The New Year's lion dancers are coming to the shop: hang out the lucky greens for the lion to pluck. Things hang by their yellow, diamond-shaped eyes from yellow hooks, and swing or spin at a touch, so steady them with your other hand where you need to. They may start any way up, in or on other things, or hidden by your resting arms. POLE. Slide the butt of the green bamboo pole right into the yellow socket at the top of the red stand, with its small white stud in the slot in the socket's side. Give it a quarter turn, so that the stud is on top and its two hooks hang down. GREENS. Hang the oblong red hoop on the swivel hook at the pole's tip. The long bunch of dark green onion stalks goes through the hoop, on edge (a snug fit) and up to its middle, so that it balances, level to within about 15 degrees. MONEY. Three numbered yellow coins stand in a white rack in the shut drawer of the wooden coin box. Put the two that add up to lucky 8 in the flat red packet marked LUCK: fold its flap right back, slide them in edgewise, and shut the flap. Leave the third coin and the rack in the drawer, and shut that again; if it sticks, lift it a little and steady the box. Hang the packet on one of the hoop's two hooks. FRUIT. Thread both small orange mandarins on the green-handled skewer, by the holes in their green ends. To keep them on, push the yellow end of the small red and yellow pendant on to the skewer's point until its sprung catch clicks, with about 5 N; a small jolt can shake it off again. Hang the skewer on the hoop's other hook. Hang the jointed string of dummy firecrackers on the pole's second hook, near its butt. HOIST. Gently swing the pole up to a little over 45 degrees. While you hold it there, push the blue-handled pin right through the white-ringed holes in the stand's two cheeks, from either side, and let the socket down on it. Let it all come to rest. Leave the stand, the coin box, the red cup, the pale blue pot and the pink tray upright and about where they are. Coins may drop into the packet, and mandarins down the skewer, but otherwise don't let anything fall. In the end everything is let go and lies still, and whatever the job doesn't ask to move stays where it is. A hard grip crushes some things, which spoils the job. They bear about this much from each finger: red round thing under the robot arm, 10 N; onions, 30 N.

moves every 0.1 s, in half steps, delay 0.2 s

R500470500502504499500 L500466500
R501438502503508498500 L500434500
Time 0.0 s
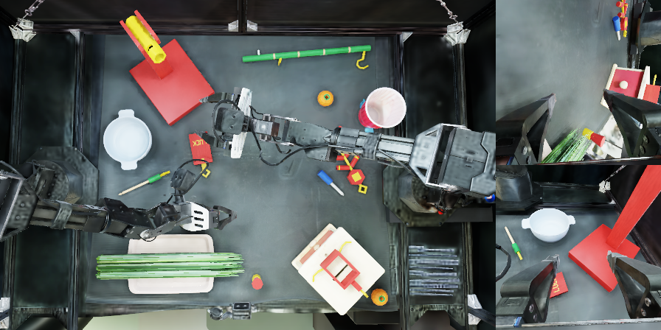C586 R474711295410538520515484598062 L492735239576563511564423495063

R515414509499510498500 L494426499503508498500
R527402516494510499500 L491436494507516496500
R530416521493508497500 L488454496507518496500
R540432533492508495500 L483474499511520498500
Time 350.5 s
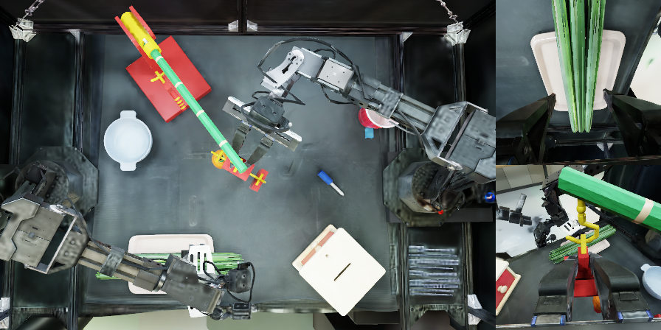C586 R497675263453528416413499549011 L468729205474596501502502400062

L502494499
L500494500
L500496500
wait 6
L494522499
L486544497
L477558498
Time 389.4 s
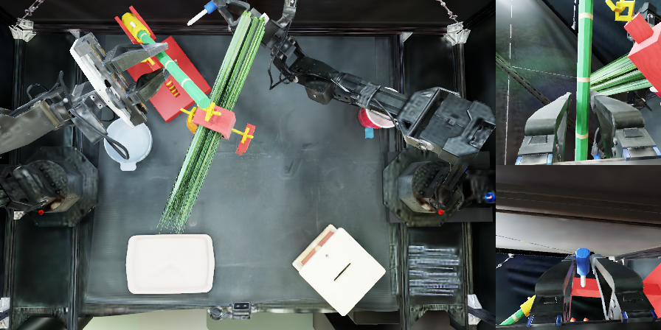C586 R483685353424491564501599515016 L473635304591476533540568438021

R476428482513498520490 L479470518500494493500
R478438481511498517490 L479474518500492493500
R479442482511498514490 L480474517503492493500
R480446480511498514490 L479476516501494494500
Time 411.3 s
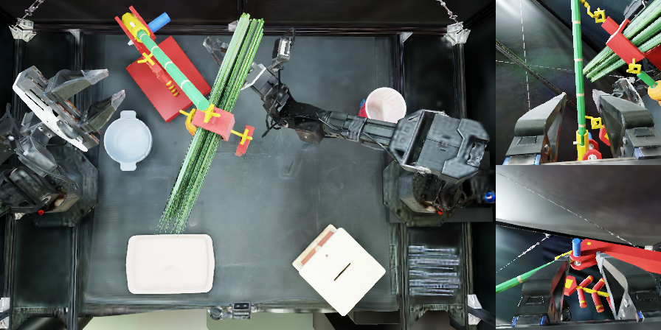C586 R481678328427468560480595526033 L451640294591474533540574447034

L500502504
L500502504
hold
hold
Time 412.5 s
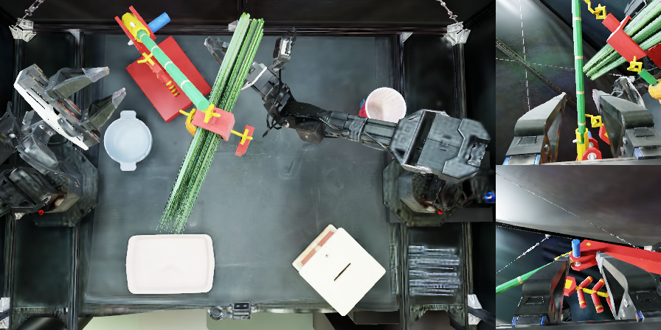C586 R482678328427469560481595526034 L452641295591475534540574446034

hold
hold
hold
hold
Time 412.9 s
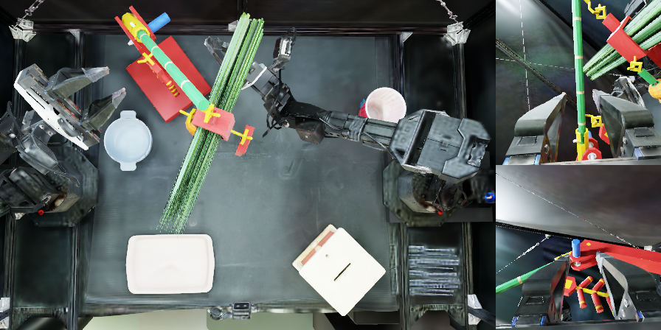C586 R482678328427469560481595526034 L452641295591475534540574446034

done
